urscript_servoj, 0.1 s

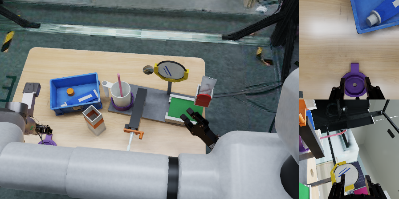R joints 13 16 -78 -68 -56 8 -50, 328 138 186, 63 73 25, -1 -32 95, 41. L joints -53 88 103 -69 -84 25 -19, 270 650 73, 25 2 -97, 6 -100 0, 41. Camera -147 225 1115, 49 4 -87, 8 -100 0
servoj([0.2291, 0.2764, -1.3638, -1.1808, -0.9716, 0.1434, -0.8716]) # right
rq_move(105) # right
servoj([-0.9231, 1.5279, 1.7957, -1.1972, -1.4596, 0.4425, -0.3277]) # left
rq_move(107) # left

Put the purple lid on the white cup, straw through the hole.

rq_move(101) # right
servoj([-0.9073, 1.4949, 1.8092, -1.1616, -1.4764, 0.4177, -0.3284]) # left
rq_move(105) # left
